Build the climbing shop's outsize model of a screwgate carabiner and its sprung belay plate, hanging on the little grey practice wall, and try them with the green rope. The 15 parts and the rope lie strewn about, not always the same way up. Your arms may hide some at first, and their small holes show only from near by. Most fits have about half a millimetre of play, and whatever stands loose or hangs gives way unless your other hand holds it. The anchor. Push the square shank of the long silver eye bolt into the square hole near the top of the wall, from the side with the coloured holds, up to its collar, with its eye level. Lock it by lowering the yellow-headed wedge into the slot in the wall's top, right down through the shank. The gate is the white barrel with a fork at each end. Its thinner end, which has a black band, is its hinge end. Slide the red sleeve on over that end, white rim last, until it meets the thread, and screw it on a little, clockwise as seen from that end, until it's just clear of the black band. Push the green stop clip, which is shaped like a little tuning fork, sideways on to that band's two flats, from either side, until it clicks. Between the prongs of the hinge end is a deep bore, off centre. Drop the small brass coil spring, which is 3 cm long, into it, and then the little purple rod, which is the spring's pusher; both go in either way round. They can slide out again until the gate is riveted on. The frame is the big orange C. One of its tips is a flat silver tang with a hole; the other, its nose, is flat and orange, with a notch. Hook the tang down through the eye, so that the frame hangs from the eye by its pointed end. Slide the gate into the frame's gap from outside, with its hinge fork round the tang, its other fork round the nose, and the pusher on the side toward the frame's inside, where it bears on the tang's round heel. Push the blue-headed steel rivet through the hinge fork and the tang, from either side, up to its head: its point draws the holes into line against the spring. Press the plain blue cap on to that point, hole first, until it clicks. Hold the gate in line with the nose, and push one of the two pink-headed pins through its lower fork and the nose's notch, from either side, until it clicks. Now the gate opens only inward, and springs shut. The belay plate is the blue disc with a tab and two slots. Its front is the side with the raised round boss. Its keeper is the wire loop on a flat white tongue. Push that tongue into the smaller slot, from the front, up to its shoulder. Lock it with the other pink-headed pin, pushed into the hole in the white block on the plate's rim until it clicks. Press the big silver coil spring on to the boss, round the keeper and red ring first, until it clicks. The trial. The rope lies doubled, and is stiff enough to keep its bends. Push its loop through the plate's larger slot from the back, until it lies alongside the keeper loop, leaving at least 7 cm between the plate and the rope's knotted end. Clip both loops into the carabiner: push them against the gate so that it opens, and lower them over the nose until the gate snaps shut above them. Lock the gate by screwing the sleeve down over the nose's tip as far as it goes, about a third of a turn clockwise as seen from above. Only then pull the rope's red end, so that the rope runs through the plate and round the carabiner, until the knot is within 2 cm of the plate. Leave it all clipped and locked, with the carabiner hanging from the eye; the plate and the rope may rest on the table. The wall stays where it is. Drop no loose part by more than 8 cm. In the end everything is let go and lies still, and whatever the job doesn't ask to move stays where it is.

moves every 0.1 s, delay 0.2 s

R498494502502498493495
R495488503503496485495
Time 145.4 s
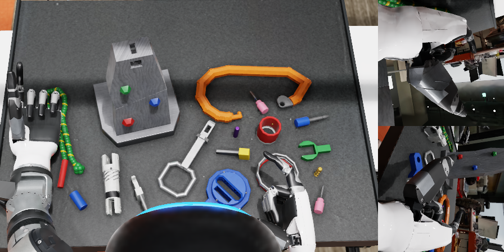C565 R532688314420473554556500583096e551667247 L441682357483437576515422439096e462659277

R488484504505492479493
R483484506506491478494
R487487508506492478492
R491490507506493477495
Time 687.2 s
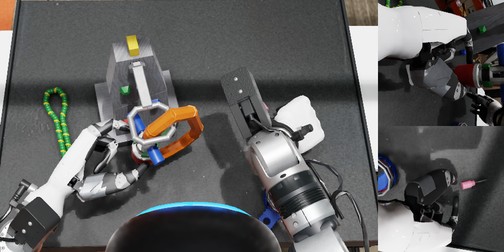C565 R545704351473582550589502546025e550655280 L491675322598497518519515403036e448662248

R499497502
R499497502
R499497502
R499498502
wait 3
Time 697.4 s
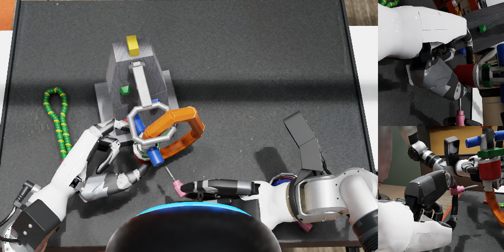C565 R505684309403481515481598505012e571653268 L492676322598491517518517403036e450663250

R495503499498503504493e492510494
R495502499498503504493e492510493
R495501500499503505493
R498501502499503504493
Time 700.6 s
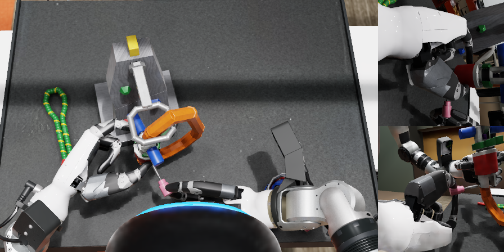C565 R501687311405476521477597506012e567657266 L492676322598489517519518403036e451664251

R499498501
R499498501
R499498500
R499498500
R499498500
R499498500
R498498500
R497498500
R497498500
R498498500
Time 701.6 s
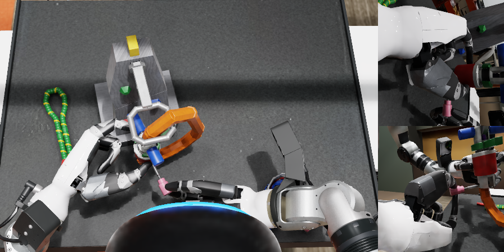C565 R500686311405476521477597506012e566657266 L492676322598489517519518403036e451664251

R499498500
R499498500
hold
hold
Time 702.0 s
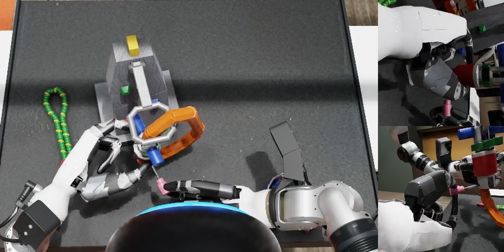C565 R500686311405476521477597506012e566657266 L492676322598489517519518403036e451664251

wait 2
R500501500
R500502501
R500502501
R500502501
R500502501
R500502501
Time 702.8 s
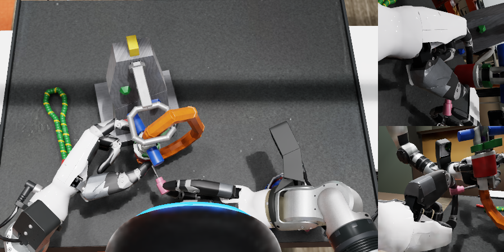C565 R500686311406475522476597506012e566658266 L492676322598489517519518403036e451664251

R499502501
R499502502
R499502502
R499502501
R499502501
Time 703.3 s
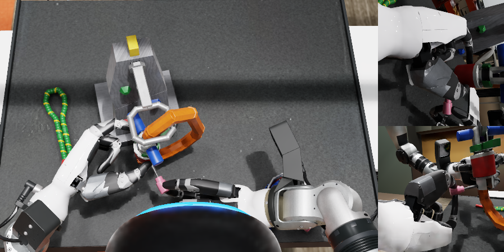C565 R499686312406475522475597506012e566658267 L492675322598489517519518403036e451664251

R499502501
R499502501
R499501502
R499501502
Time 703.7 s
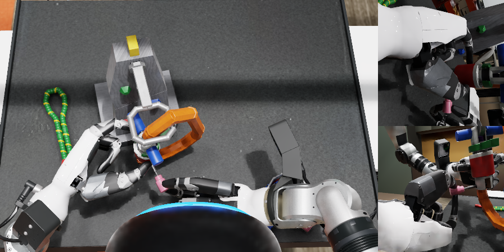C565 R499686312406475522476597506012e566658267 L492675322598489517519518403036e451664251

R498501502
R498501501
R498501502
R498501502
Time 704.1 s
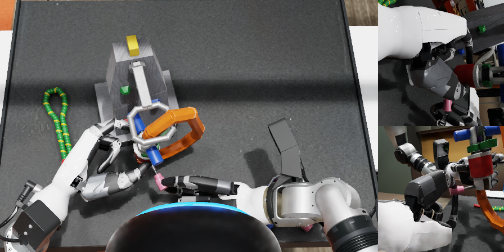C565 R499686313406475522476597506012e565657268 L492675322598489517519518403036e451664251

R498501502
R499501501
hold
hold
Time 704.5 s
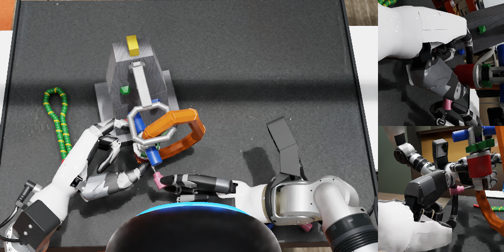C565 R499686313406475522476597506012e565657268 L492675322598489517519518403036e451664251

hold
R499501501
R499501502
R499501502
R499501502
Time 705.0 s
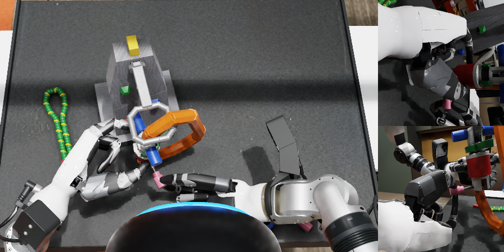C565 R498686314406475522476597507012e565657269 L492675322598489517519518403036e451664251

R499501502
R499501502
R499501502
R499500502
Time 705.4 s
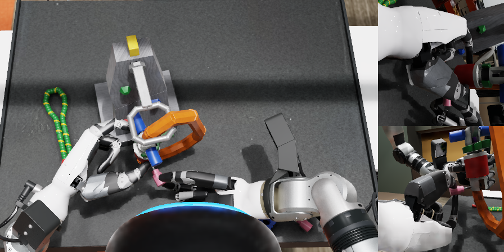C565 R498686315406475522476597507012e564657270 L492676322598489517519518403036e451664251

R499500502
R499500502
R499501502
R499501502
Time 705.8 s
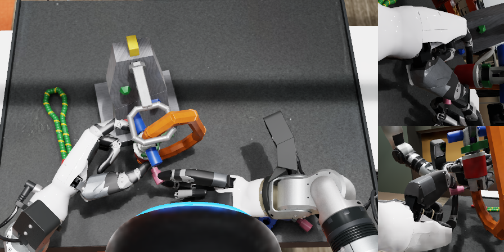C565 R498685315406475521476597506012e564657270 L492676322598489517519518403036e451664251

R499501502
R499500502
hold
R499500501
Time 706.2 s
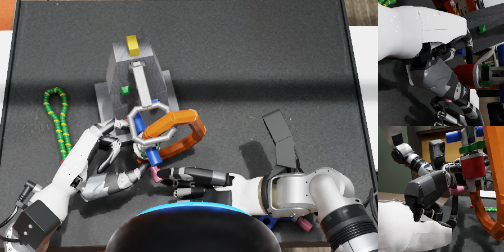C565 R497685316406475521476597506012e563657271 L492676322598489517519518403036e451664251

R499501502
R499501502
R499501502
R499501502
